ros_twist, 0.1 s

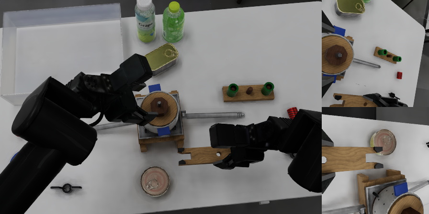R 415 -134 117, -1 50 -87, 100 3 0, 40. L 520 38 217, 21 -60 -77, -94 -34 0, 69. Camera 217 14 1034, 33 -1 -94, -3 -100 0

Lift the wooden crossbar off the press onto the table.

right_twist: {linear: {x: 0.006, y: -0.128, z: -0.209}, angular: {x: 0.03, y: 0.03, z: -0.03}}
right_gripper: {position: 0.025}
left_twist: {linear: {x: -0.003, y: 0.006, z: -0.009}, angular: {x: 0.00, y: 0.00, z: 0.00}}
left_gripper: {position: 0.070}
